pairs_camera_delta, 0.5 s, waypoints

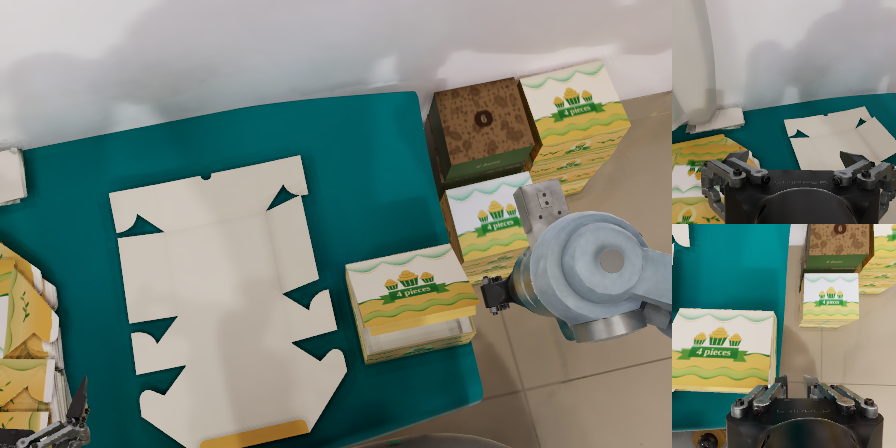R 195 85 956, -5 17 98, 97 -23 9, 19. L -306 152 819, 4 -60 80, 100 5 -2, 104. Camera 1401, 0 -32 -95

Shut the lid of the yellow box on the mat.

R: position x=-51 y=-12 z=-13 rotation rx=+0.3 ry=+0.2 rz=-0.3 grip=+1
